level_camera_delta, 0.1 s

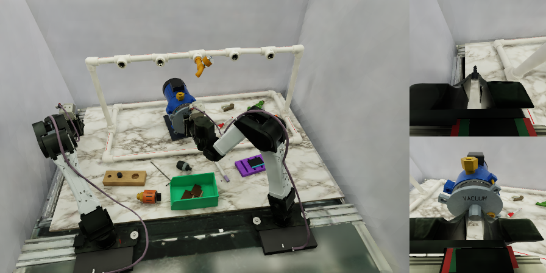R -65 726 844, -34 1 94, 94 -1 34, 28. L -585 805 912, -2 17 99, 100 0 3, 17. Camera 886, 0 70 72, 100 0 0

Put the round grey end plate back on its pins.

R499500503500500500472 L500500500500500500483
